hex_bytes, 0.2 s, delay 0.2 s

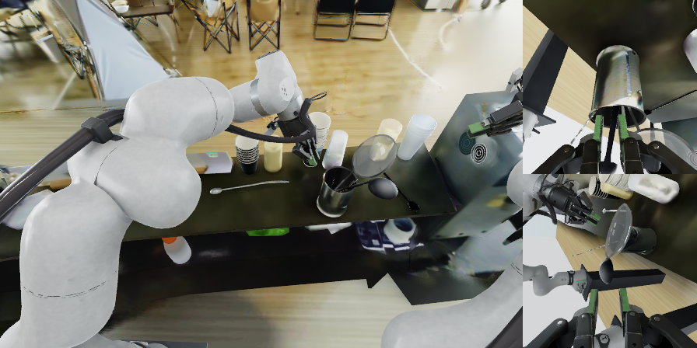R 552 507 530, -88 48 -1, 46 85 27, 28. L 152 656 569, 42 86 -31, 49 7 87, 21. Camera 868, -2 79 61, 100 2 0

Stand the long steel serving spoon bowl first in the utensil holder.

800800800800800800AFD9247F38307E1909712C67
